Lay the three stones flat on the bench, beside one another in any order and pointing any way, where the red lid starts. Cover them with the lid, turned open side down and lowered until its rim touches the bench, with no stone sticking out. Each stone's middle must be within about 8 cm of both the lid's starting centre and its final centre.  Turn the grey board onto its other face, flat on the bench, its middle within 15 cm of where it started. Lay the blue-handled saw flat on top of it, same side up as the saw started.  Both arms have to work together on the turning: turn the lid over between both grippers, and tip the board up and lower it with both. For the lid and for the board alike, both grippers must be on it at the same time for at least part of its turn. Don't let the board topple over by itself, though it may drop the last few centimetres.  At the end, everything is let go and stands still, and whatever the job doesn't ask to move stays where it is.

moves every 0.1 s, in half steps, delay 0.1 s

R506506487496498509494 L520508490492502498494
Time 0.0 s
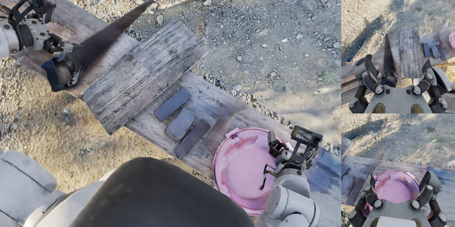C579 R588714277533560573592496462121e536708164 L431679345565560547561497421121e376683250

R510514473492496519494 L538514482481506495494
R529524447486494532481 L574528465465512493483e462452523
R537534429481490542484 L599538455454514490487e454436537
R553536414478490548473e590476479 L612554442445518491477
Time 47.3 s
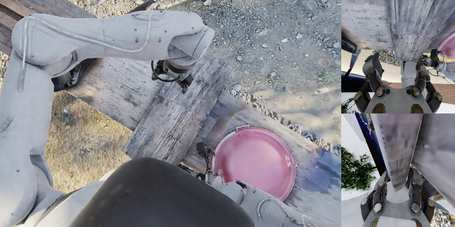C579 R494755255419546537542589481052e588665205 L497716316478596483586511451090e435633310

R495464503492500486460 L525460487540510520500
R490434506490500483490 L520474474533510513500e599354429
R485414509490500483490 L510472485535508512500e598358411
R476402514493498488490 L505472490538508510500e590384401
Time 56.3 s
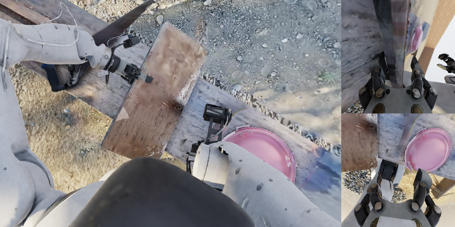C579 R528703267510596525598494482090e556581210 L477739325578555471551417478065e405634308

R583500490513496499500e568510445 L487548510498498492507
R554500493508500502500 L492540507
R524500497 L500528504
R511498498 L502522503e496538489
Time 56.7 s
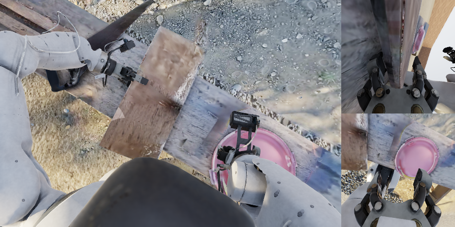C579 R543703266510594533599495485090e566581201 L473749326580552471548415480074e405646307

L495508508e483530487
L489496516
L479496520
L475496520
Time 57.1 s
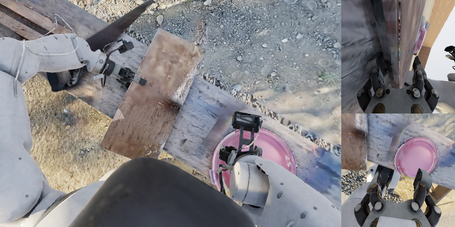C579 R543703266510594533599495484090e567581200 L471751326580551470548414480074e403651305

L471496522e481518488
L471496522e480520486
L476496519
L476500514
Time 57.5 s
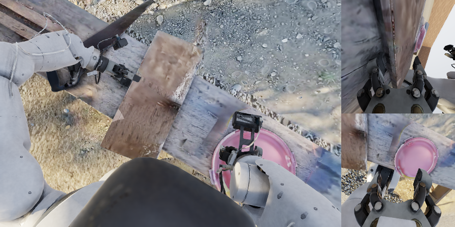C579 R543703266510594534599495484090e567581200 L465750329581551470547414480075e401653304

L486500511
L494502506e498510497
L499500503
hold
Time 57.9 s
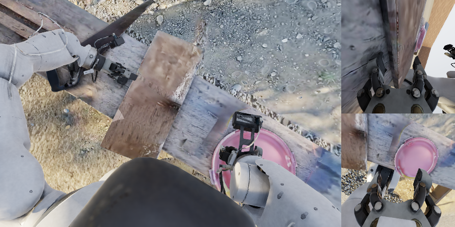C579 R543703266510594534599495484090e567581200 L463750331581551470547414480075e400654303

hold
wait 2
L491484505
L485468509
L458446516500494507495
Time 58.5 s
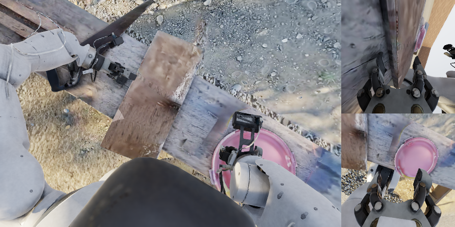C579 R543703266510594534599495484090e567581200 L463750331581551470547414480075e399654303

L436434513499490514495
L404440511501478532500e389420443
L389454506499470545500e378428417
L384460505500466547500
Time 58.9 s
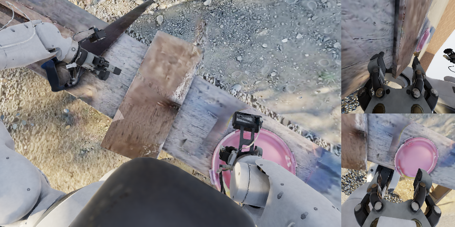C579 R543703266510594534599495484090e567581200 L445740332571566478566426488071e382640296

L385470504500466547500
L383488500501466548492
L382502501501466548492
L383516500501468548489
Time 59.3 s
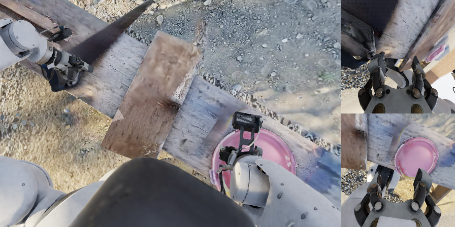C579 R543703266510594534599495484090e567581200 L419738332545589492589456509066e366633280

L383526500499468549493
L394530498499472545490
L402532496497474542493
L428524497497480530493
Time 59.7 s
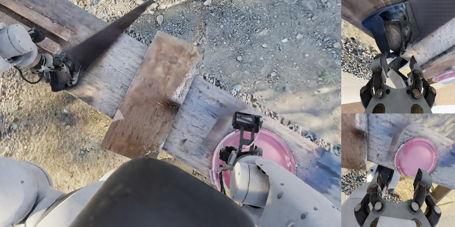C579 R543703266510594534599495484090e567581200 L395743332513599498595488530055e363632274

L451518497498488520500
L478508499499496510500
L495504499
hold
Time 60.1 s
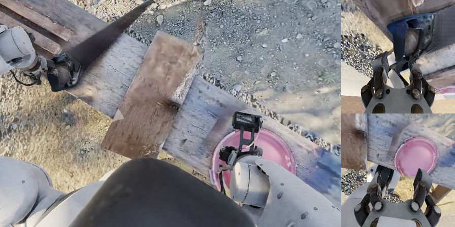C579 R543703266510594534599495484090e567581200 L386746332501600497593500537050e363632275

hold
hold
L497522502
L494544506500504500500
L494556501
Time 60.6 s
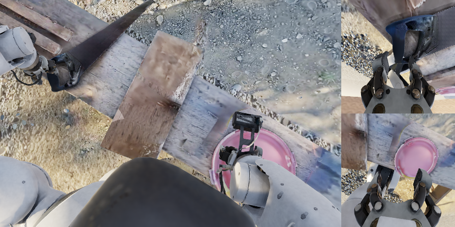C579 R543703266510594534599495484090e567581200 L387749333501600498593500536050e364633277

L495560499
L495548496
L495534496
L498516497500500500460
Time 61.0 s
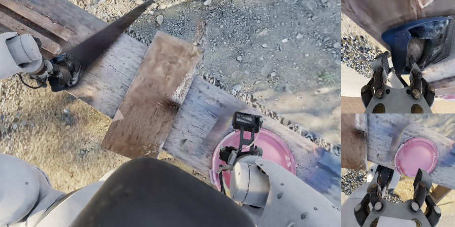C579 R543703266510594534599495484090e567581200 L386758333501600497594500535050e369634284

L499506498500500500460
L500502500500500500460
L499500498500500500460
L499500498500500500460
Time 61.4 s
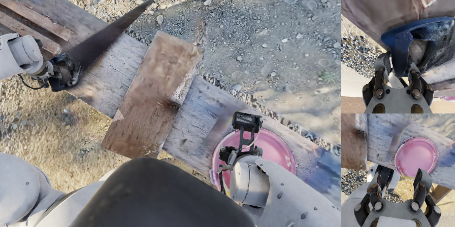C579 R543703266510594534599495484090e567581200 L386760333501600497594500535040e369635284

hold
L503480498
L505460497
L521422492
L538394489502496496490
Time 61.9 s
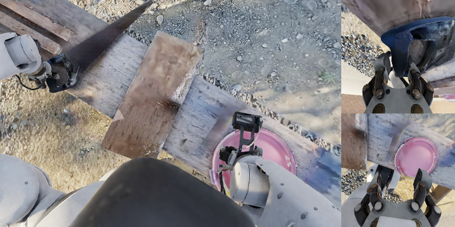C579 R543703266510594534599495484090e567581200 L385755330499600496594503535040e367634281

L576418464504490495490
L604454440506486494490
L619482414501486495490
L615492412501484497490e501494502
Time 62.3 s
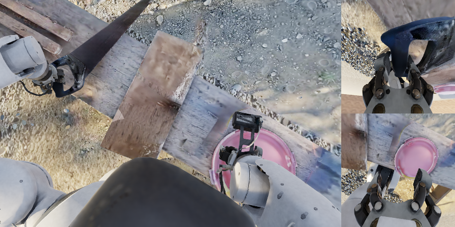C579 R543703266510594534599495484090e567581200 L399742320500600497590501544040e361632271

L615496412501484497490e510496520
L612498407499486498490
L611498405499486498490
L615498408501486497490
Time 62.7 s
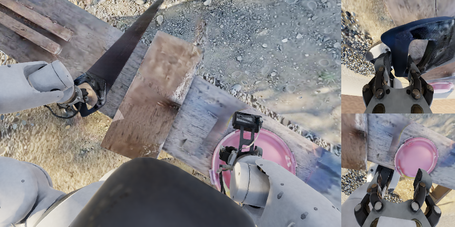C579 R543703266510594534599495484090e567581200 L421742303501600498583501556040e363632275

L613498409499486498490
L611498405497486499490
L608498405500486500490
L607498403500488500490e608554587
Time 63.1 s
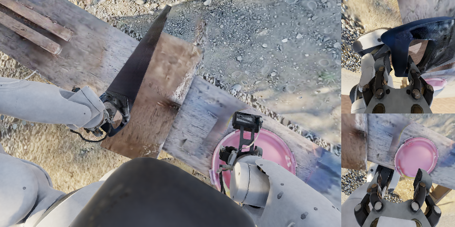C579 R543703266510594534599495484090e567581200 L443741285502600498574500568040e376636291

L600508410498490501490e614570569
L597516413496488498490
L560532448499494498490
L525546480
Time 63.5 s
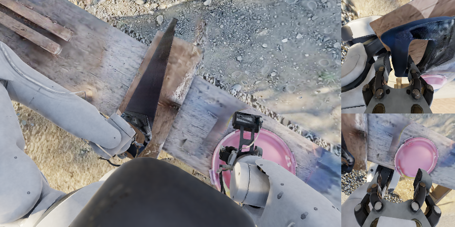C579 R543703266510594534599495484090e567581200 L462744268502600498567500574040e397647304

L503538501
L500522500
L500510500500500500514
L500504500500500500514
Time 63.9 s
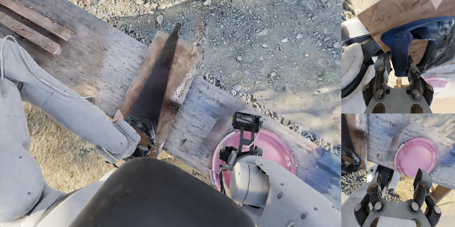C579 R543703266510594534599495484090e567581200 L463750267502600499567500574040e402651305

L500500500500500500513
hold
hold
hold
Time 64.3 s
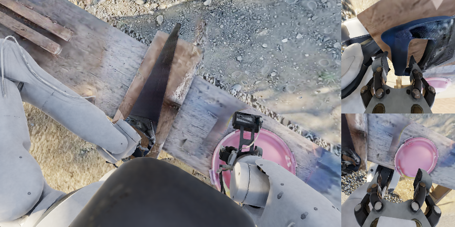C579 R543703266510594534599495484090e567581200 L463750267502600498567500574053e401651305

L500484500
L500468500
L502436508
L501414513
L499416538
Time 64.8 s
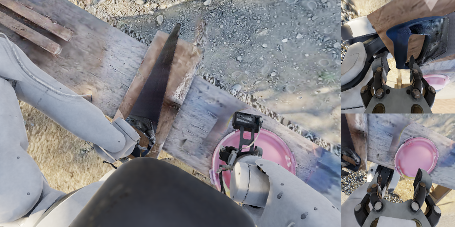C579 R543703266510594534599495484090e567581200 L463744267501600498567501574053e400648305

L494428560
L493448558
L497464542
L499482517
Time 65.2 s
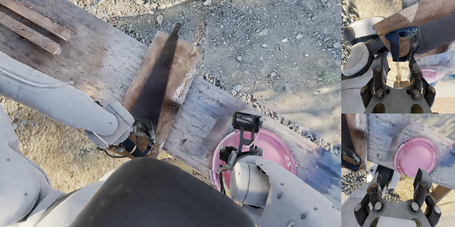C579 R543703266510594534599496484090e567581200 L461729276502600498567500574053e391639302

L501494509
hold
hold
hold
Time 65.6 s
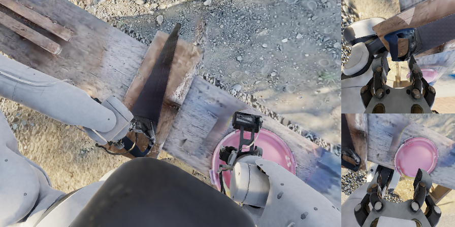C579 R543703266510594534599496484090e567581200 L461728277502600498567500574053e389638302

hold
hold
hold
hold
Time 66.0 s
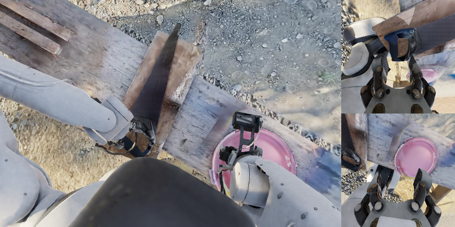C579 R543703266510594534599496484090e567581200 L461728278502600498567500574053e389638301

hold
hold
hold
hold
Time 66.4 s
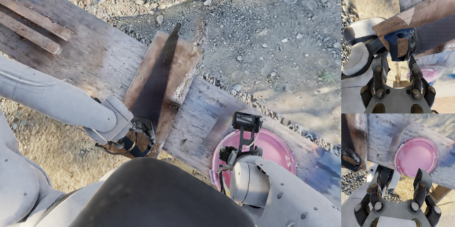C579 R543703266510594534599496484090e567581200 L461728278502600498567500574053e389638301

hold
hold
hold
hold
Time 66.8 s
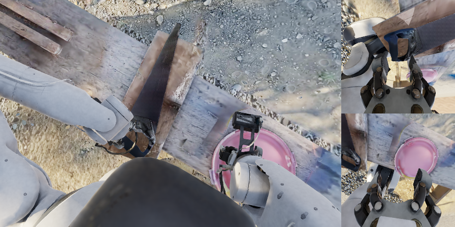C579 R543703266510594534599496484090e567581200 L461728278502600498567500574053e389638301

done
